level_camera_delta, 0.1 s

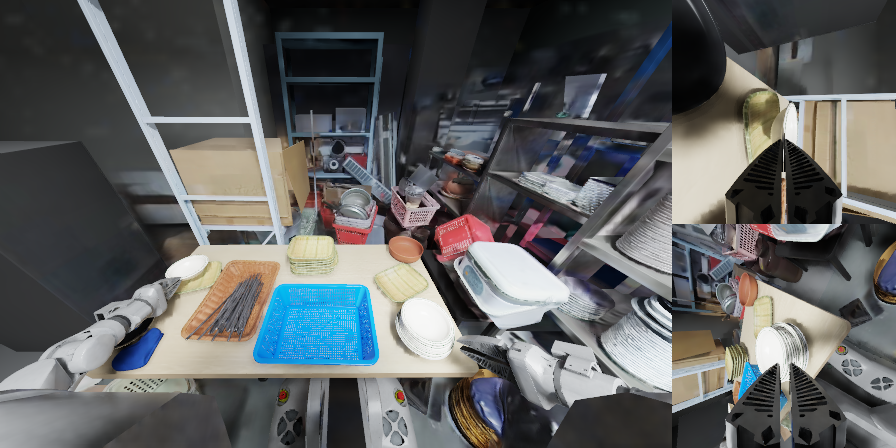R 340 536 239, -38 67 64, 33 74 -58, 16. L -621 586 495, -16 36 92, -6 -93 35, 2. Base. Camera 683, 0 55 84, 100 0 0

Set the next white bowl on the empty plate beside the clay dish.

R499504500500500500501 L500500500500500500498 B500500500
